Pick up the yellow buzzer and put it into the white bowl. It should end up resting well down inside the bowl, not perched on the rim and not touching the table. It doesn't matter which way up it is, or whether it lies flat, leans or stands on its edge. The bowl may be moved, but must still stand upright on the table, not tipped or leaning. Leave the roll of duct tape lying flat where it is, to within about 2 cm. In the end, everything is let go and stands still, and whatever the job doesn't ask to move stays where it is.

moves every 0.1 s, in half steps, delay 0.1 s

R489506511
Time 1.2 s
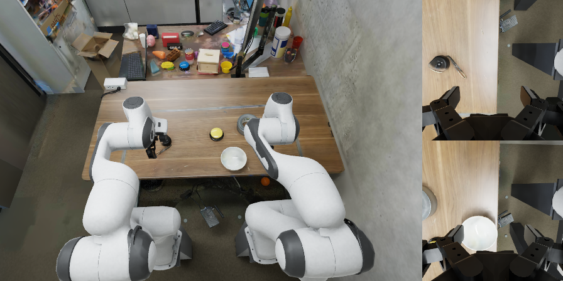C560 R561743379500600498503498400085e566657263 L436743377501600500504499400085e440656260

R479510523
R453526552
R438536571
R423550588
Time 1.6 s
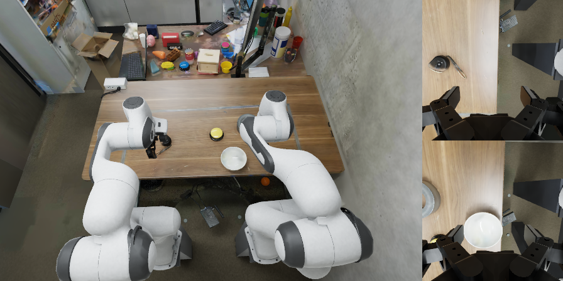C560 R555747385500600498503498400085e565654271 L436743377501600500504499400085e440656260

R419554592
R417558594502500500500
R417562592
R421566588
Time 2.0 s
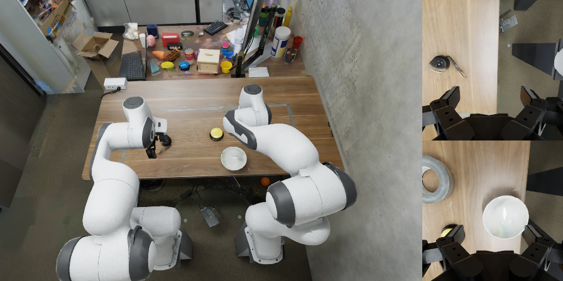C560 R538758403500600498504498400085e561649297 L436743377501600500504499400085e440656260

R423570588
R425574588
R427578586502500500500
R432582580
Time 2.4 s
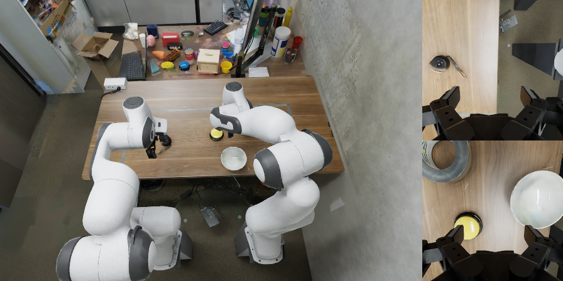C560 R522773421500600499504499400085e556653323 L436743377501600500504499400085e440656260

R434586577
R447580561
R459570550
R478546529
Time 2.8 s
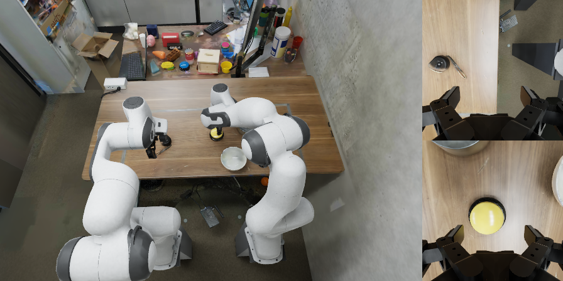C560 R510791434499600499504499400085e550663343 L436743377501600500504499400085e440656260

R487530519
R494512508
R498504504
hold
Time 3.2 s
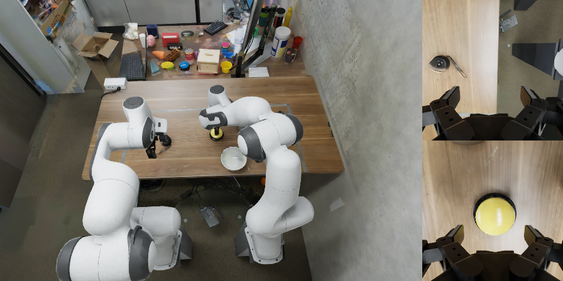C560 R507796438499600499504499400085e548668349 L436743377501600500504499400085e440656260

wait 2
R504510498502502498500
R508522496
R508542496
R508552498
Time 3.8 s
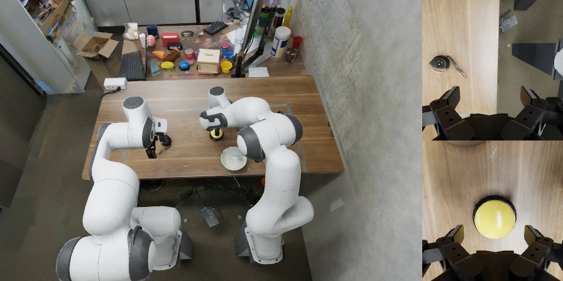C560 R508799437500600500503500400085e548668350 L436743377501600500504499400085e440656260

R504544502
R500530500
R498518500
R498518502
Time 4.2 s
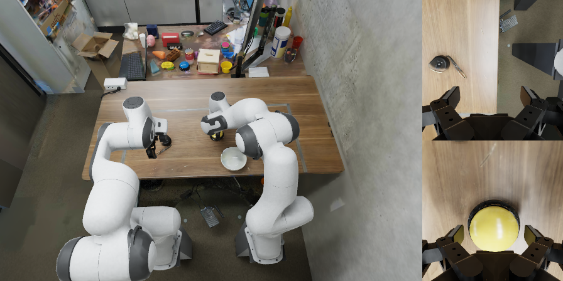C560 R509807437500600500503500400085e547672353 L436743377501600500504499400085e440656260

R500518502
R498516502
R498508502
R498504502
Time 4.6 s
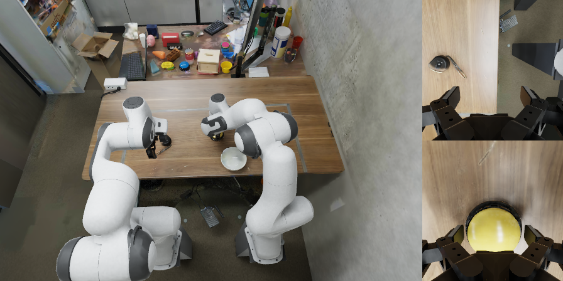C560 R509810437500600500503500400085e547673354 L436743377501600500504499400085e440656260

hold
hold
hold
R500502500500500500460
R500502500500500500460
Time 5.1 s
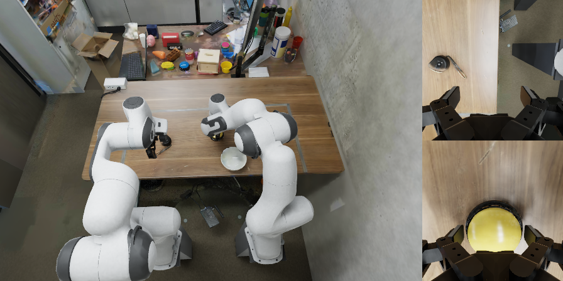C560 R509810437500600500503500400083e547673355 L436743377501600500504499400085e440656260

R500500500502500500460
R500500500500500500460
R500500500500500500460
R500500500500500500460
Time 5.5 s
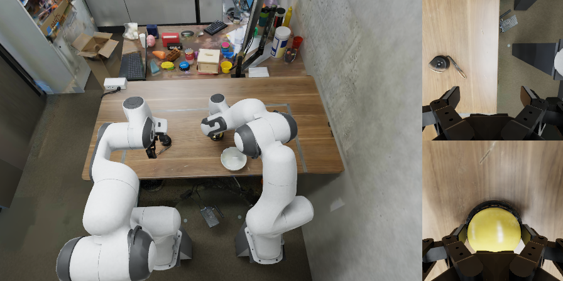C560 R509810437500600501503501400075e547673354 L436743377501600500504499400085e440656260

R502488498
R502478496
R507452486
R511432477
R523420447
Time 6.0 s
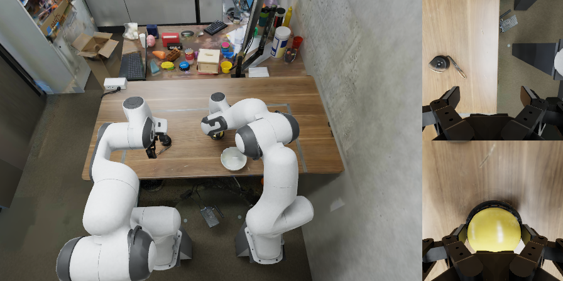C560 R510804436501600501502501400075e548670350 L436743377501600500504499400085e440656260

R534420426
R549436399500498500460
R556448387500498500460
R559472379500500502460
